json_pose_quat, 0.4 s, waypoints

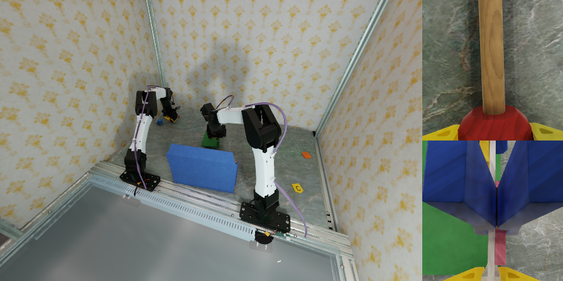R 335 2 123, 58 7 -81, 19 -98 5, 8. L 528 414 26, 20 -4 -98, -17 -98 1, 33. Camera -395 -209 710, 73 25 -64, 32 -95 0
{"right": {"position": [0.335, 0.002, 0.123], "rotation": [0.004, -0.948, -0.097, -0.305], "gripper": 0.008}, "left": {"position": [0.528, 0.414, 0.026], "rotation": [0.012, 0.991, -0.086, 0.102], "gripper": 0.033}}

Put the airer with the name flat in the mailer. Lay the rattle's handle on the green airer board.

{"right": {"position": [0.297, -0.010, 0.192], "rotation": [0.100, -0.892, -0.305, -0.318], "gripper": 0.000}, "left": {"position": [0.526, 0.413, 0.023], "rotation": [0.013, 0.991, -0.086, 0.097], "gripper": 0.000}}
